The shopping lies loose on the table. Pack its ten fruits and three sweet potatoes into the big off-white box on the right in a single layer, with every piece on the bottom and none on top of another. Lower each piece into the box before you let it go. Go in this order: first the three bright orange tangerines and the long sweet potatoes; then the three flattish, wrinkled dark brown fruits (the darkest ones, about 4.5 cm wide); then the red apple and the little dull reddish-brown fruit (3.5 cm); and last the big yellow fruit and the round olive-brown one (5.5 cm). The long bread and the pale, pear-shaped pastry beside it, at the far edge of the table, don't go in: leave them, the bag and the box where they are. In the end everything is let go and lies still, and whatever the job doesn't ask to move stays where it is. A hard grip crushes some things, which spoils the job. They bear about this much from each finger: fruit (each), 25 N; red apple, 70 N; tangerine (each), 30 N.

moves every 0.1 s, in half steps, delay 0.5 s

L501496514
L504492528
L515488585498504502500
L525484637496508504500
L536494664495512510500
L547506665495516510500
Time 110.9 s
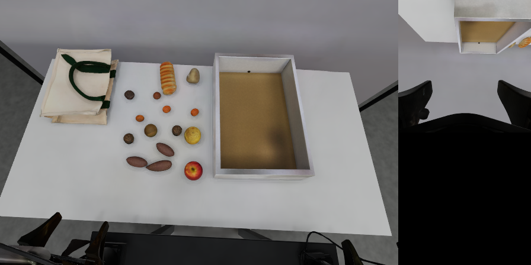C569 R583611230502543590400501502100 L436617242515553583402500518100

L552526655489520517482
L552534649485522519482
L551548643476530526474
L549560639468534530481
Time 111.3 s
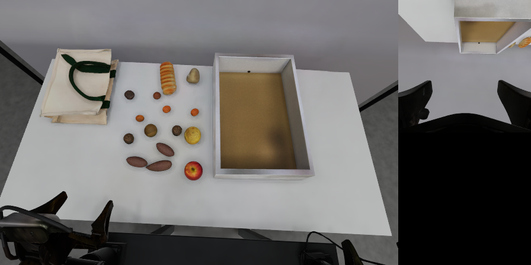C569 R583611230502543590400501502100 L439617259516558580402498521100

L551572639462540526474
L549582637455544525481
L551584637457546519491
L551588635459546515500
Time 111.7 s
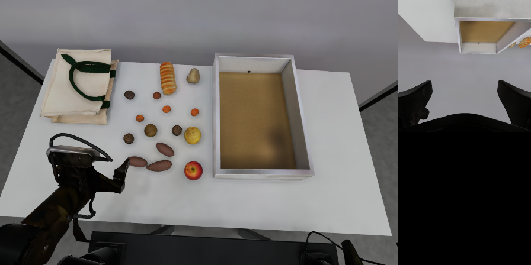C569 R583611230502543590400501502100 L446625283517570569406490533073

L550592629467542510500
L548596625472538506500
L546608617476532506500
L545618611480528505500
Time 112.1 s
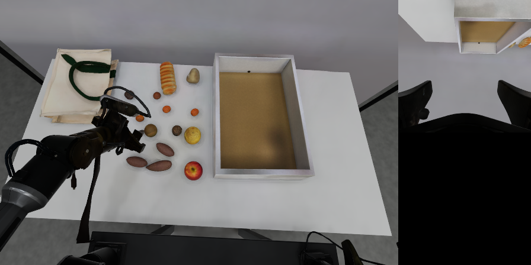C569 R583611230502543590400501502100 L454639307519588545419488558047

L540620588484522505500
L534616566486518505500
L526582532492512503500
L517550511496508502500
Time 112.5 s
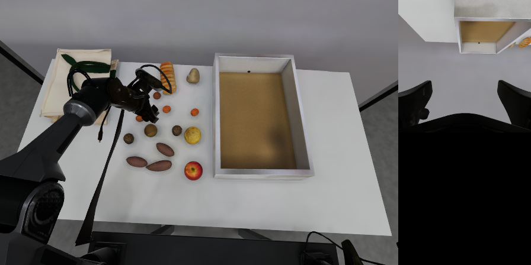C569 R583611230502543590400501502100 L461656330521595524434495575047

L510518501
L510502505
L510496505
L510498503
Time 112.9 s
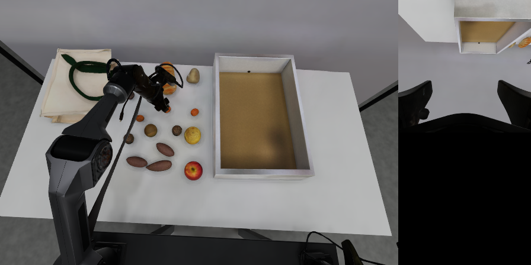C569 R583611230502543590400501502100 L465677343521597515441500581047

L510500501
L510500501
L508500501
L504500502
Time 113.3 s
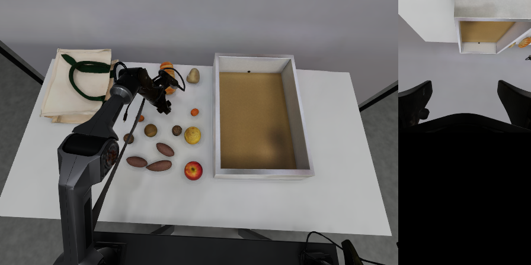C569 R583611230502543590400501502100 L466679343520597514442501581047

hold
hold
hold
L498520502
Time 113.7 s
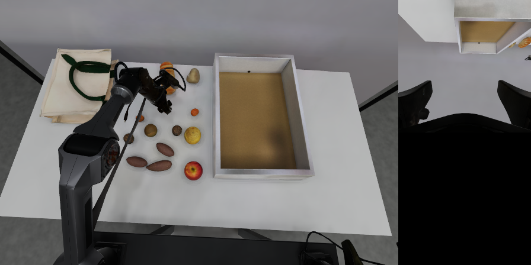C569 R583611230502543590400501502100 L467679343520597514443500582047

L496538504
L496552504
L496556502
L496544500
L496534498
L496520496
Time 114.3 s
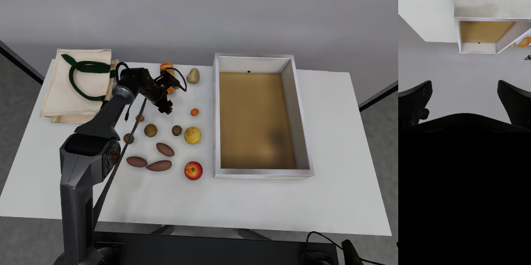C569 R583611230502543590400501502100 L467681343520597514443500582047

L496514496
L496510494
L496508494
L496506494
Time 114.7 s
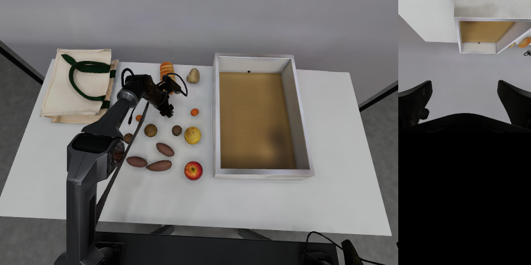C569 R583611230502543590400501502100 L467688344520597515444499583047

L496506494
L498502496496496498473
L500500498498498498473
L500500498498498498486
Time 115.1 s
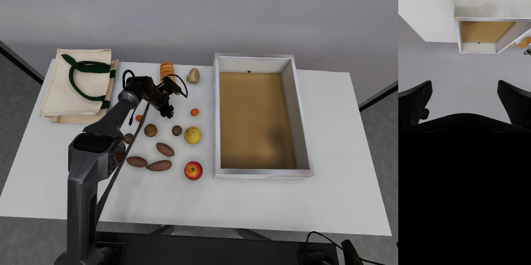C569 R583611230502543590400501502100 L467689344520597515444498583047

hold
hold
hold
L500498498500500500507
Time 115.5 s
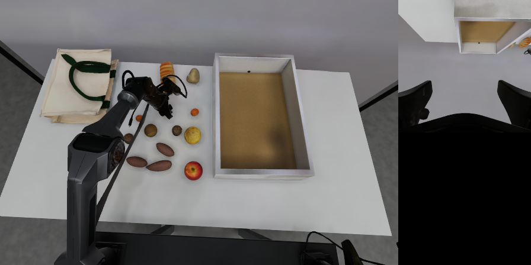C569 R583611230502543590400501502100 L466690344520597514443500582023

L500484500
L502470500
L542428501508498494500
L584386505515494489500
L624368502521492483500
L648370497525490478500
L654384488525490476500
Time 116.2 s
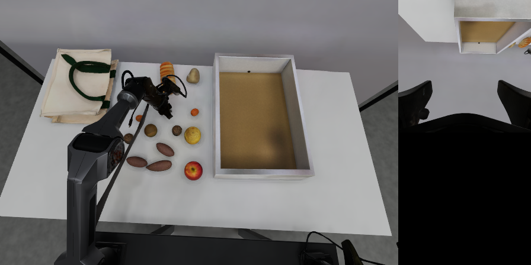C569 R583611230502543590400501502100 L466690343521597514443500582023

L651394484524490474500
L655402480524490472500
L659408480526488468500
L667444483524488470500
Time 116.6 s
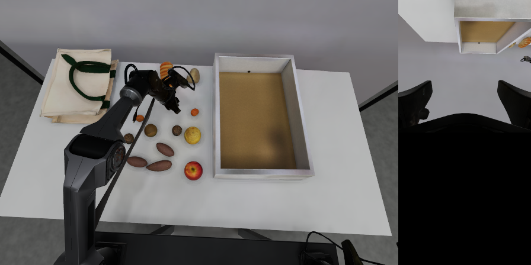C569 R583611230502543590400501502100 L482673343526594522440498580023

L674476489522488473500
L668520491519488477500
L658556492515490481500
L637590487511492483500
